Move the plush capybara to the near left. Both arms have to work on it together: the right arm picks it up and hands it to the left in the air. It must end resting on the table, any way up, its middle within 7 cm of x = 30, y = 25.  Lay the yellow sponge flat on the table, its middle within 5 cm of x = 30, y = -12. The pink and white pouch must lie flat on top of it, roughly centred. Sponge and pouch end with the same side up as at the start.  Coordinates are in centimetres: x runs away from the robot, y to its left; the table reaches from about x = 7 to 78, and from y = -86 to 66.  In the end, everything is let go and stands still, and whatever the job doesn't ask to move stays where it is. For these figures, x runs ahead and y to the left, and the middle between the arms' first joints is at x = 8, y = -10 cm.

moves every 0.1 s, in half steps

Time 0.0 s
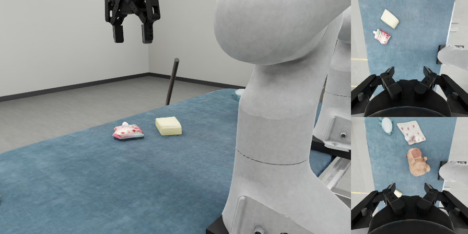C518 R556502497500600501575501434085e645420418 L473506406502600500576498435085e559420327

R511524506500500500460
R522548513500500500460
R530566521500500500462
R528566522500500502470
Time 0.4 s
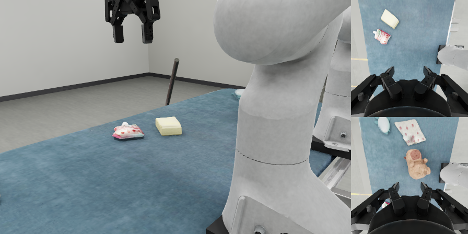C518 R561512500500600501575500434060e645420418 L473506406502600500576498435085e559420327

R521548517500500500479
R523550517500502500488
R525556517
R525560519
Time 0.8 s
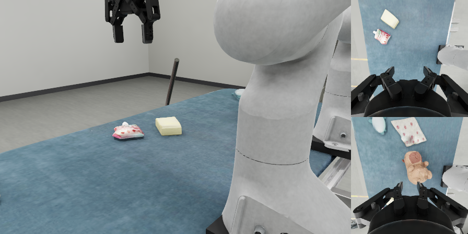C518 R566523503500600500574500433044e642418420 L473506406502600500576498435085e559420327

R521552517
R514536513
R514530511
R511528508
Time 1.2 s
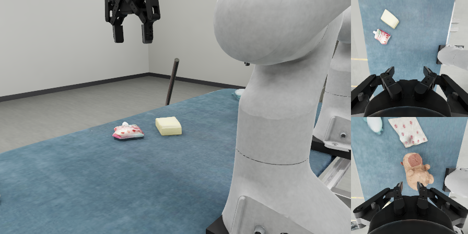C518 R568530505500600500574500433044e640417422 L473506406502600500576498435085e559420327

R507516506498500500500
R505514505
R503512505
R503516505
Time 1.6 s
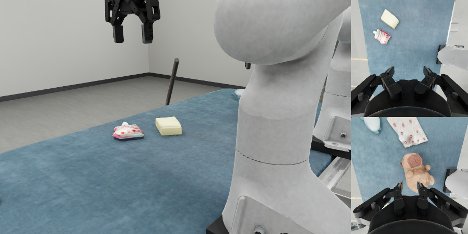C518 R570533505500600499574500433044e638416424 L473506406502600500576498435085e559420327

R504516503
R504516503
R503516505
R501512504
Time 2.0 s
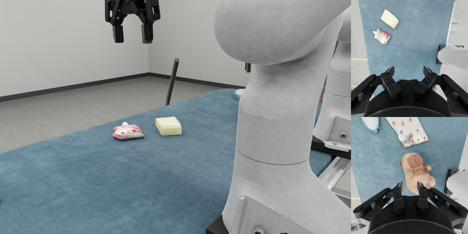C518 R570536506500600499574500433044e636415426 L473506406502600500576498435085e559420327

R501504504
R502500502
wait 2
R512522511
R521540519
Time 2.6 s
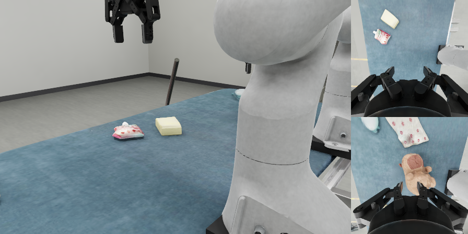C518 R571539507500600499574500433044e635414428 L473506406502600500576498435085e559420327

R521540519
R508532510
R501524504
R502530502
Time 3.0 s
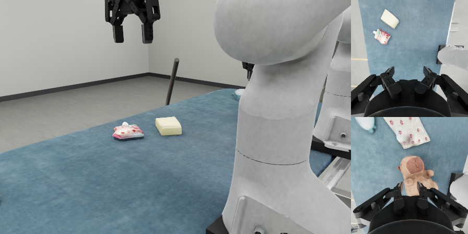C518 R573545508500600499574500433044e631413433 L473506406502600500576498435085e559420327

R501526504
R501516504
R502514502
R502516500
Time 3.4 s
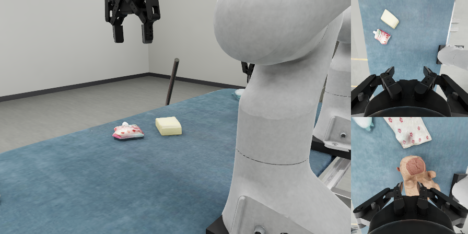C518 R574549509500600499574500433044e628412436 L473506406502600500576498435085e559420327

R500518500
R500516502
R500512502
R500506502500500500460
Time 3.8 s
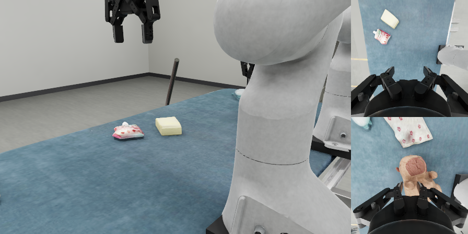C518 R574551509500600500574500433044e626412439 L473506406502600500576498435085e559420327

R500502500500500500460
R500502500500500500460
R500504498500500500469
R500504498500500500477
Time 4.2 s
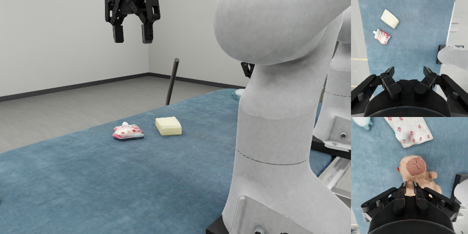C518 R573551509500600500574500433020e626412439 L473506406502600500576498435085e559420327

R500504498500500500481
R500504498500500500481
R500502498500500500481
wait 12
R502482498 L499504506501502496460
R502460498 L498508510501506494460
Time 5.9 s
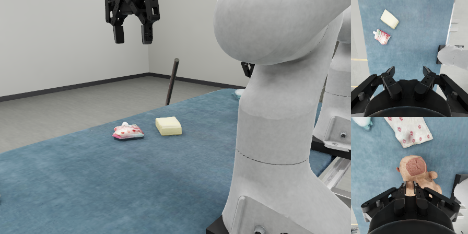C518 R573551509500600500574500433020e626412438 L473506406502600500575498434082e559420327

R500444498500486500490 L495512513502508492461
R498442500500472500490 L493510515504506493470
R491454492498466500490 L495508515504506493478
R486458487498464500490 L495508513504506493487
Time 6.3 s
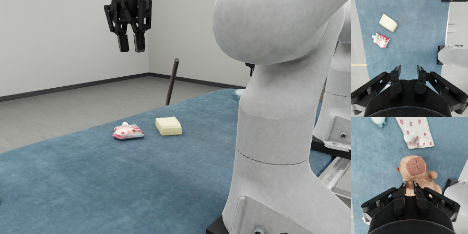C518 R572540508500600500587500450020e635414430 L472509409508600501571495430045e554418330

R478464479500464500490 L497510516504506493495
R477470475500464500490 L495510515504508491500
R474480470500462500490 L495510515504508491500
R472484470500462500490 L495508515504506493500
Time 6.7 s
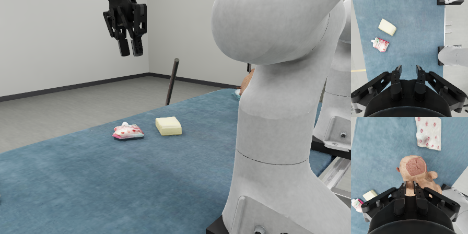C518 R567535502500600500597500476020e641416427 L471511411514599503567492426043e549416333

R470490469500462502490 L495508513504506493500
R470492467500464500490 L495510513504506493500
R470496467500464500490 L495510513504506493500
R470494467500462500490 L495510515504506493500
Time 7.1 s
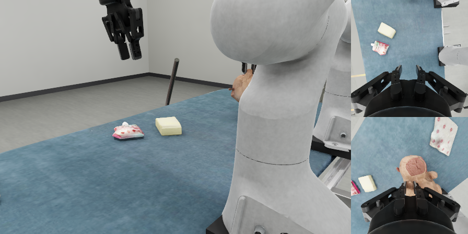C518 R561535495500600500600500505020e644416429 L471513414519598504564491423043e544414335

R470494469500462500490 L497508516504506493500
R470494467500464500490 L495510515504508491500
R470494467500464500490 L495510515504508491500
R470494469500464500490 L495508513504506493500
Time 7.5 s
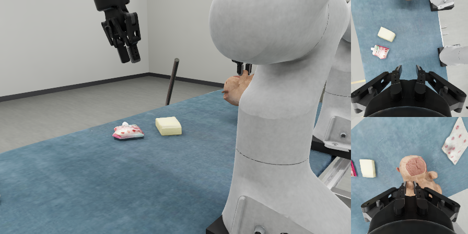C518 R555534488501600500595499532020e645416433 L470515417525597506559489420043e540413339

R470494469498462502490 L496508511504506493500
R468496469498462500490 L497508514504506493500
R466496468498464500490 L495510515504506493500
R466496468500464500490 L495510515504506493500
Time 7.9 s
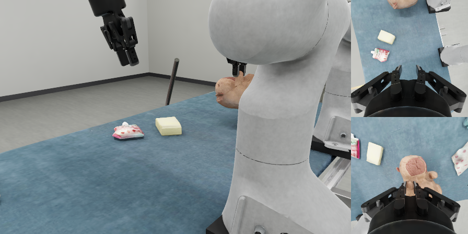C518 R549534481501600500581499558020e644416436 L469517419529595507555489417043e536413343

R466496468500464502490 L497508514504506491500
R468496469500464500490 L496508511504506491500
R468496469500462500490 L495508513506508493500
R466496468500462500490 L497510516506508493500
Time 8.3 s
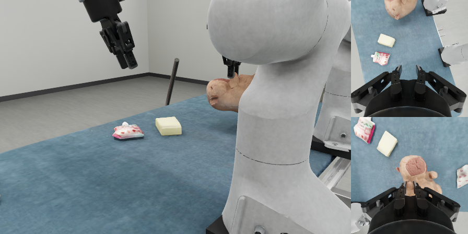C518 R543534474501600500562499579020e642415440 L468519422535593508550489414043e531412346

R468496469500464500490 L497510514506506493500
R466496468500464500490 L495510513504506493500
R466496468498462500490 L495508513504506493500
R466496468498462500490 L497508516504506491500
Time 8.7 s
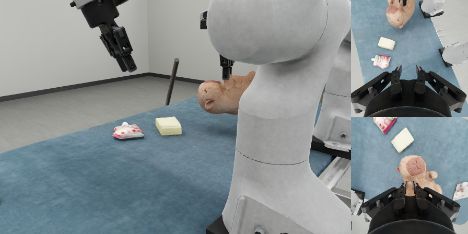C518 R536534467501600501537499593020e638414443 L468521424540591509546489412043e528412350

R468496469498464500490 L495510513506506491500
R466494468500464502490 L496510511506506493500
R466496466500464502490 L497510514506506493500
R466498468500464500490 L499508516506506493500
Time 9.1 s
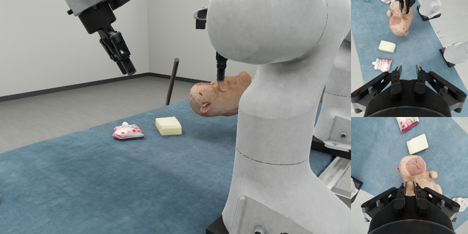C518 R531534461500600501513499599020e634413445 L467523426544589511542490410043e524413354

R466498468498462500490 L497510514506506493500
R464496468498462500490 L496510511506506493500
R466494468498464500490 L498510512506506491500
R466496468500464500490 L497510514506506491500
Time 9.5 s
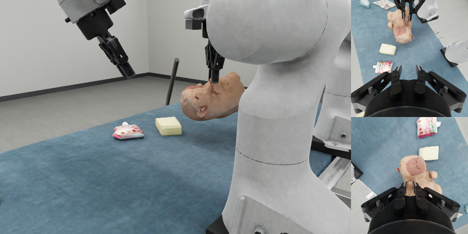C518 R524534453500600501481499598020e627412447 L466526429550586512537492408043e520414359

R466496466500462500490 L499512514506506493500
R466496466500462500490 L499510514506504493500
R466496466498464500490 L501510513506504493500
R466496468498464500490 L500512510506506493500
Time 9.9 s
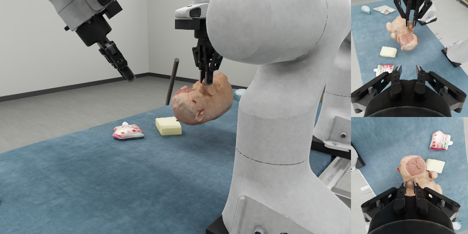C518 R518534446500600501454499589020e620411447 L467528431554583513533493406043e517415363

R466496468498462500490 L502512511506506493500
R466496466500462500490 L502512511506506493500
R466496466500464500490 L504512509506506493500
R466496466500464500490 L506512509506504493500
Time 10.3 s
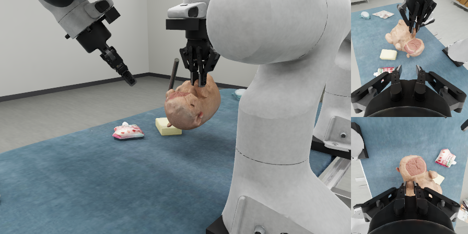C518 R512534440500600502433499575020e615411446 L467530433558580514529495405043e514416366

R468496469498466500490 L507510506506504493500
R471496472498470500490 L505510503506504493500
R478496479498478500490 L504506503505504495500
R481494482500482500490 L504504503
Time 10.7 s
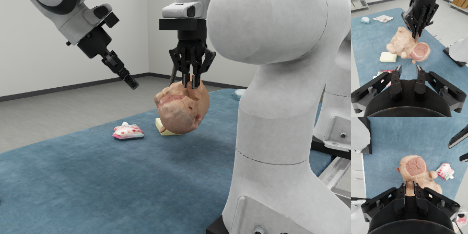C518 R507534434500600501418499557020e609412444 L469533434562577515527498404043e512417368

R485494485500484498490 L504502503503502496500
R486496487500486498490 L505502503
R486498489500488500490 L504504503
R488496487498488500490 L502504502502502498500
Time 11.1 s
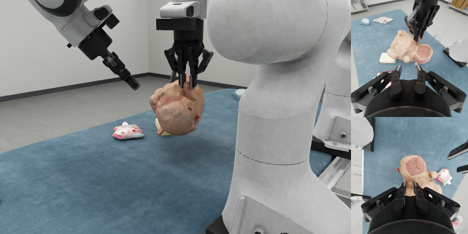C518 R505534432500600502413499549020e607412443 L470533434563576515526498403043e512417368

R490496488498490500490
R493496494 L504506503503502496500
R496496499 L505506503503502495500
R498496500 L504504503
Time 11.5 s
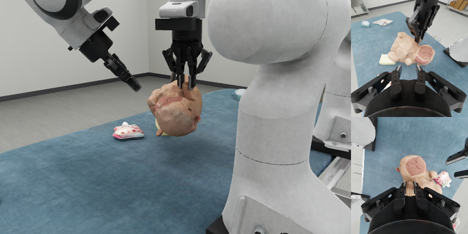C518 R504533431500600502411500545020e606412443 L471534434565574516524499403043e511418369

R498496500
R498496500
hold
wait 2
L517516506502500502500
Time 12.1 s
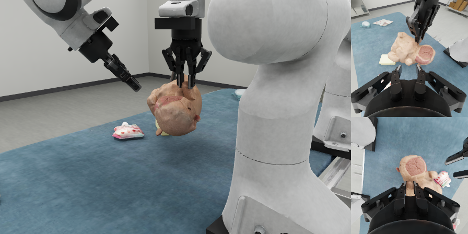C518 R503533431500600501411500545020e606412443 L471534434565574516524500403043e511418370

L529528508503498505500
L529530508
L520524504
L511518504
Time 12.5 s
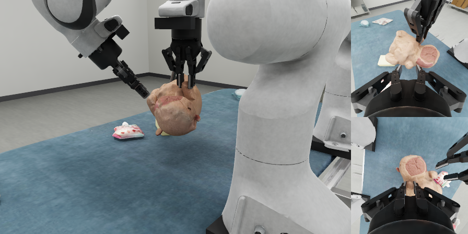C518 R503533431500600501411500545020e606412443 L476539436564575517525501403043e512417369

L515520507
L513518507502498502500
L507512504
L506510499
